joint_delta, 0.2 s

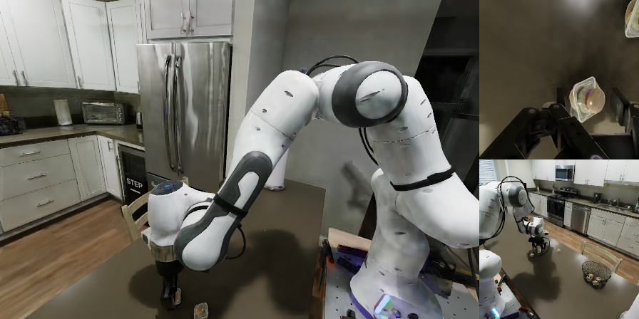R joints 26 33 2 -117 -2 150 -3, 523 282 17, -1 1 -100, -55 83 1, 50. Camera 226 562 575, 39 -86 -34, -90 -44 8

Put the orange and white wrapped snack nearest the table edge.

R499453498493499458499499
